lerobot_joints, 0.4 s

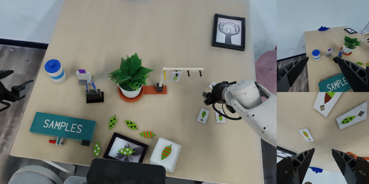R joints -22 -23 0 -93 -117 -35 -11, 506 -262 75, 48 26 -84, -62 77 -11, 50. L joints 129 -42 -152 -120 -39 53 -48, 356 415 285, 77 -29 -57, -34 -94 1, 80. Camera 20 -25 988, 43 6 -90, 13 -99 0
{"right_j1.pos": -22.4, "right_j2.pos": -23.0, "right_j3.pos": 0.0, "right_j4.pos": -92.7, "right_j5.pos": -116.9, "right_j6.pos": -34.5, "right_j7.pos": -10.8, "right_grip.pos": 63, "left_j1.pos": 129.0, "left_j2.pos": -42.3, "left_j3.pos": -152.1, "left_j4.pos": -119.7, "left_j5.pos": -39.1, "left_j6.pos": 53.4, "left_j7.pos": -47.9, "left_grip.pos": 100}

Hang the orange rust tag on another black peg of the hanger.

{"right_j1.pos": -11.5, "right_j2.pos": -37.0, "right_j3.pos": -8.1, "right_j4.pos": -68.3, "right_j5.pos": -133.4, "right_j6.pos": -39.7, "right_j7.pos": -39.2, "right_grip.pos": 63, "left_j1.pos": 129.0, "left_j2.pos": -42.3, "left_j3.pos": -152.1, "left_j4.pos": -119.7, "left_j5.pos": -39.1, "left_j6.pos": 53.4, "left_j7.pos": -47.9, "left_grip.pos": 100}
